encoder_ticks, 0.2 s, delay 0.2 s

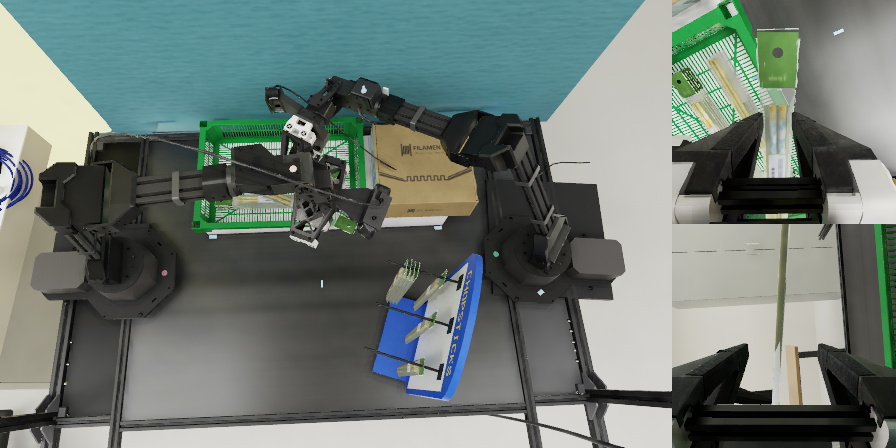R joints -29 38 -24 82 91 -13, 128 83 233, -84 52 -13, 11 -8 -99, 52. L joints 4 13 -17 2 87 29, 40 10 246, 4 -10 -99, -91 42 -7, 21. Camera -251 1 1032, 33 -1 -95, -4 -100 0
1718,2485,1771,2979,3086,1897,52,2090,2200,1860,2076,3041,2376,21

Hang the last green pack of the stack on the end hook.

1718,2485,1771,2979,3086,1897,56,2010,2140,1929,2129,2836,2214,0
